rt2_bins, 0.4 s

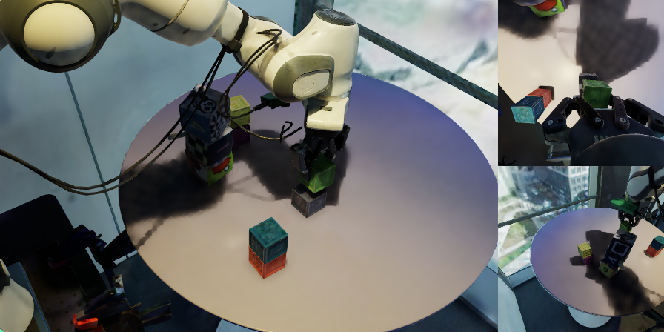R 666 -112 109, -2 -1 -100, 100 1 -2, 56. Camera 128 -609 807, 42 59 -69, 81 -59 0

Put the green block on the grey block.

0 127 128 119 128 128 128 209
